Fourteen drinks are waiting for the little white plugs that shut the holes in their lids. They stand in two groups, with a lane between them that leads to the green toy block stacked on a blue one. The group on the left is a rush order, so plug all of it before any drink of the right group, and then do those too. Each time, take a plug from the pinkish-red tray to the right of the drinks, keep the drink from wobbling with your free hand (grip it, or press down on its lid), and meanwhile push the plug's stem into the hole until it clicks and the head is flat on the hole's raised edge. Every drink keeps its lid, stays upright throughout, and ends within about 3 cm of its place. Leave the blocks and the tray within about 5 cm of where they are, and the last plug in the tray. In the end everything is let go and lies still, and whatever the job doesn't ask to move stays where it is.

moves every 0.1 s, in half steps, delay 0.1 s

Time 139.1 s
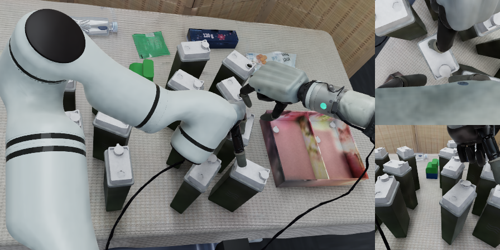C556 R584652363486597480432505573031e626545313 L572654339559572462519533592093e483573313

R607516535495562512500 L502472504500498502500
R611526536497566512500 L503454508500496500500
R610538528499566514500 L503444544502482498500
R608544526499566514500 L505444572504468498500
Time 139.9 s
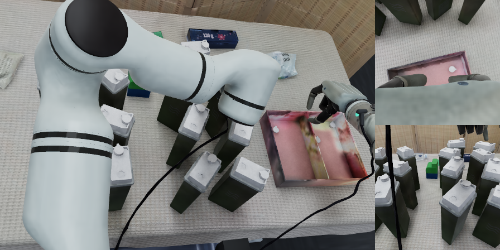C556 R629666375458591505517502598031e631559319 L571642362568572486485533593093e495566313

R604564523507566512500 L502526554498476500500
R604570523509564511500 L504524528500488500500
R588578520509554509500 L503512510
R569586515507546508500 L504500504
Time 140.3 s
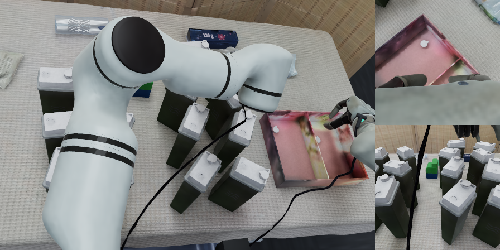C556 R651679379460587530560500580031e632574324 L571647372569572496470534589093e503571314

R535568508504526506500 L504496502
R510548503502508502500 L502496502
R500522504 L502496500
R498506504 L502496500
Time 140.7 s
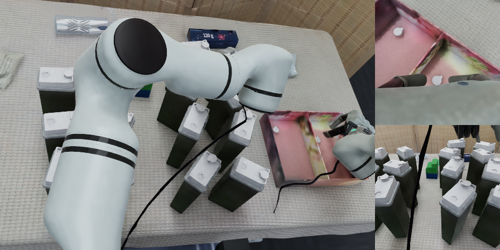C556 R658692380463585538572500570031e631587325 L571647372569572496469534589093e503571314

R498498504
R498498504
hold
R500498502
R500498502
hold
R500510502 L502504500
R500520502 L502506500
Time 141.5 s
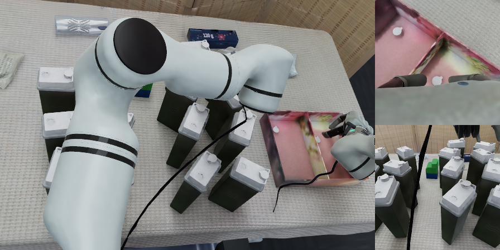C556 R658692381463585538572500569031e631589325 L572647372569572497469534589093e503571314

R498538498 L500512500
R498546498 L500518500
R498548496 L498522500
R498542498 L496522500
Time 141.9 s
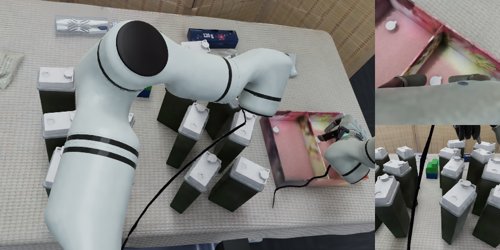C556 R658699381463584539572500569031e631596324 L572649372569572496470533589093e504572314

R498532498 L496520502
R500524498 L496520502
R500514498 L496518502
R500510498 L496516500
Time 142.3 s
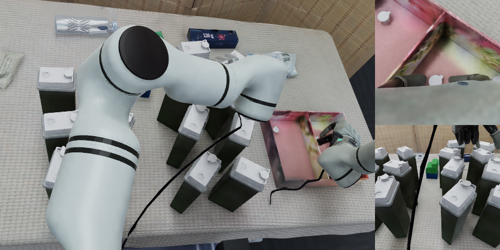C556 R658705381463584539572500569031e630601323 L572652372569572496470533589093e504574314

R498506500500500502491 L496510500
R500502498500500502491 L496506500
R500500498500500500482 L498504500
R500500500500500500483 L498504500
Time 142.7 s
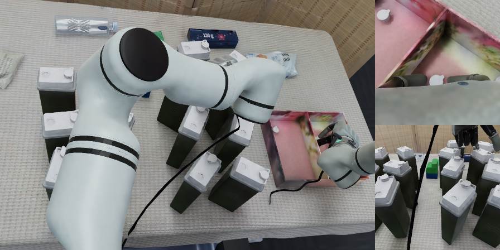C556 R658706381462584539572500569023e630602323 L572653372569572497470533589093e504575315

R500500500500500500489
R500500500500500500490
R500500500500500500494
R500500500500500500494
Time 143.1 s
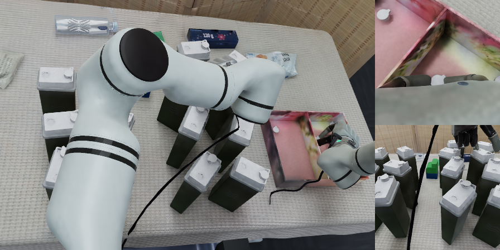C556 R658706381462584539572500569017e630602323 L572654372569572497470534589093e504575315

R500490500500500500494 L500504500
R500482500 L500506500
R500456504 L498506500
R500436504 L498506498
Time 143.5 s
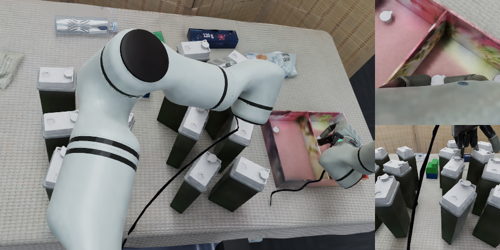C556 R658704380462584538572501569017e631599323 L572654372569572496470534589093e505576315

R502430506 L498508496
R502434504 L498508494
R500460502 L498506496
R502484504 L496506496
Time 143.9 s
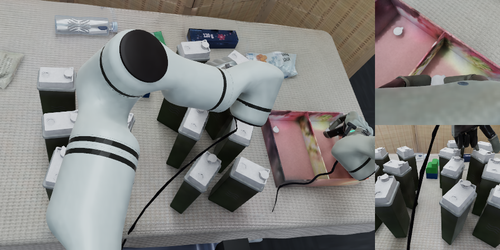C556 R658692381462584538572500569017e633588324 L572654372570572497470533589093e504576315

L496506496
L498506496
L498506496
L498506496
L498506494
L498506494
R498486500 L498506496
R494474500 L498506496
R470450500500488500490 L498506496
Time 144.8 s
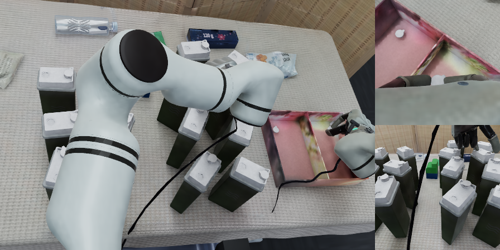C556 R658689380462584538572501569017e633584324 L572654372570572497470533589093e504576315

R446432500500478500490 L498506494
R418424500502466500490 L498506494
R397426495502458500490 L498506496
R387432492500454500490 L498506496
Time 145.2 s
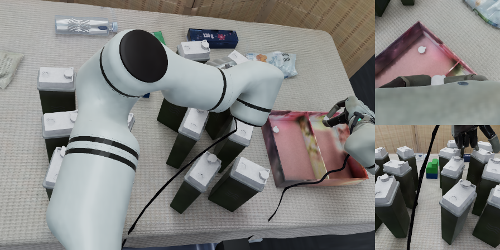C556 R644676380456584531558501582017e633572323 L572654372570572497470533589093e504576315

R387434494502454498490 L498506496
R385436494502454500490 L498506496
R383440494500452500490 L498506496
R381442494500452500490 L498506494
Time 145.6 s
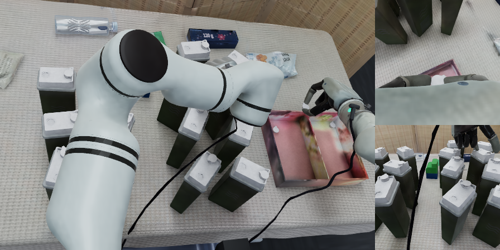C556 R621663378448585514527500596017e631560320 L572654372570572497470533589093e504576315

R379442494500452502490 L498506494
R377446493500452502490 L498506496
R377448493502452500490 L498506496
R389464492502456500490 L498506496
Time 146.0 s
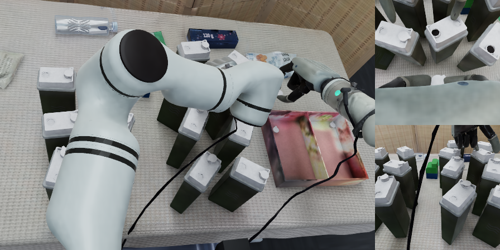C556 R596652377446584496492500600017e629551316 L572654372570572497470533589093e504576315

R401476495500460500490 L498506496
R436504497500474500490 L498506496
R462526499500486500490 L498506496
R486536497 L498506494
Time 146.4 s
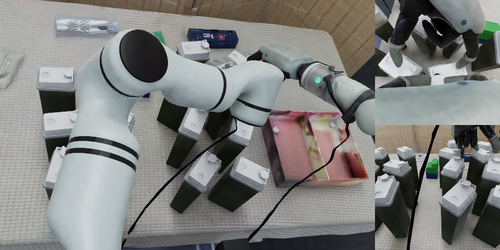C556 R579649376449584484469499595017e627549315 L572654372570572497470533589093e504576315

R496526498 L498506494
R500518500 L498506496
R500516498 L498506496
R500514500 L498506496
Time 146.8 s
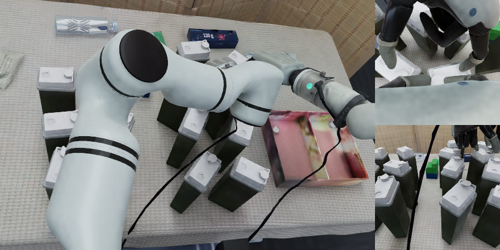C556 R577654376449584483468500595017e626553318 L572654372570572497470533589093e504576315

R500514500 L498506496
R500514500 L498506496
R500514498 L498506496
R502512498 L498506494
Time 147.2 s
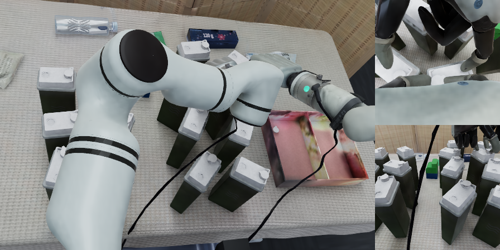C556 R577656376449584482468500595017e626555320 L572654372570572497470533589093e504576315

R504512496 L498506494
R506510496 L498506496
R504506498 L498506496
R502506498 L498506496
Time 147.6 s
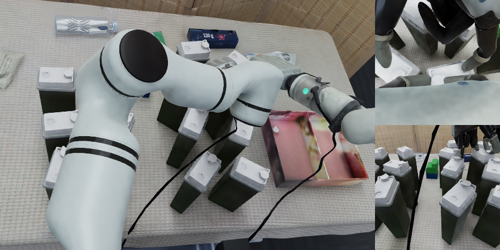C556 R577657376449584483468500595017e626556320 L572654372570572497470533590093e504576315

R502506498 L496506496
R502504498 L498506494
R504504498 L498506496
R504504498 L498506496
R502504498 L498506494
R502500500500500500525 L498506494
R500496500500500500525 L496506496
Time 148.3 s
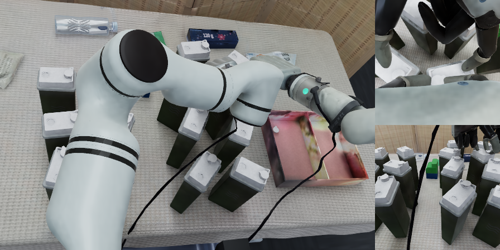C556 R577657376449584483468500595017e626556320 L572654372570572497470533590093e504576315

R500496500500500498514 L498506496
L498506496
R498486504 L498506494
R500480502 L498506494
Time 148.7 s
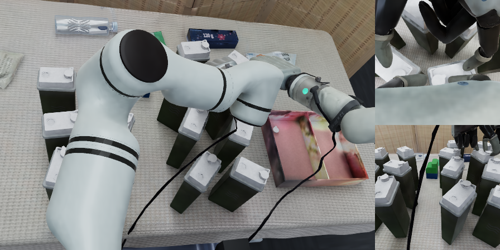C556 R578657375450585482468501595030e625555320 L572654372570572497470533589093e504576315

R508462505500506502500 L498506496
R519448507500512504500 L498506496
R549464515503530508500 L498498496
R574488519501546510500 L500492498
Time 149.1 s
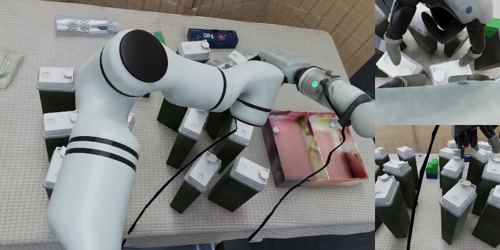C556 R581651376447584486475500597031e626551317 L572654372570572497470533589093e504575315

R594528519501558510500 L502468504500502500500
R600552521503562512500 L503446512500504498500
R601582513501564512500 L507438550508518495500
R599592517501564512500 L510444582513532491500
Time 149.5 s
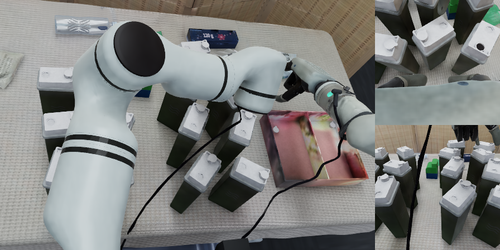C556 R600658380440579511516499599031e626558320 L572648374569573493474533591093e502573315

R589600516503560512500 L505474596513534487500
R585606516505558512500 L507502594509534485500
R563606512505544508500 L510522559503520490500
R545602507502532506500 L510522533501504488500
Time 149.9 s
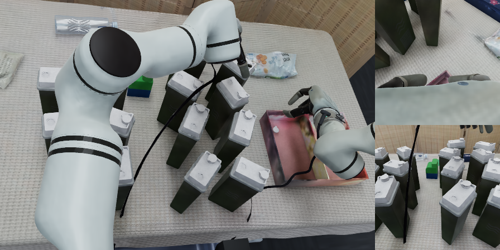C556 R620678384444574538556500583031e626580327 L572646391568571482499526597093e498579316

R520572505502516504500 L509516507500504494500
R506548500502506502500 L504504502
R498520504 L504494502
R498504502 L502496500
